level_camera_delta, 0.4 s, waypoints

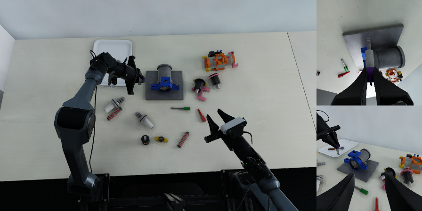R 219 783 245, -44 23 87, 90 2 44, 43. L -63 870 432, 54 83 10, 1 -13 99, 12. Camera 993, 1 94 34, 100 -1 0

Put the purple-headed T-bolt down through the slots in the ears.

R500500500500500500499 L550492503485500474488
